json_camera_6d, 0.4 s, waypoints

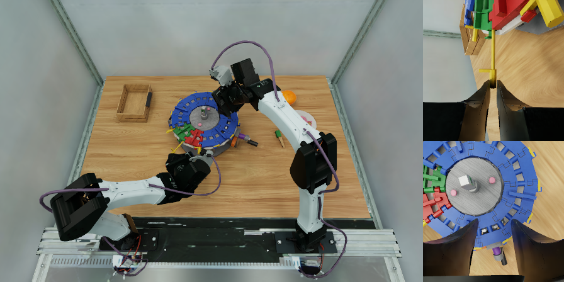R 48 -126 939, -52 -2 85, 64 -67 37, 50. L -143 55 930, -16 -60 79, 41 68 60, 9. Camera 941, -2 -50 -86
{"right": {"position": [0.048, -0.126, 0.939], "rotation": [-0.561, -0.741, -0.368, 0.640, -0.671, 0.375], "gripper": 0.050}, "left": {"position": [-0.143, 0.055, 0.930], "rotation": [0.898, -0.418, -0.140, 0.412, 0.684, 0.602], "gripper": 0.009}}

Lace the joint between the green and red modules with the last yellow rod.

{"right": {"position": [0.048, -0.126, 0.939], "rotation": [-0.561, -0.742, -0.367, 0.641, -0.670, 0.375], "gripper": 0.050}, "left": {"position": [-0.141, 0.052, 0.932], "rotation": [0.896, -0.422, -0.137, 0.413, 0.682, 0.603], "gripper": 0.000}}
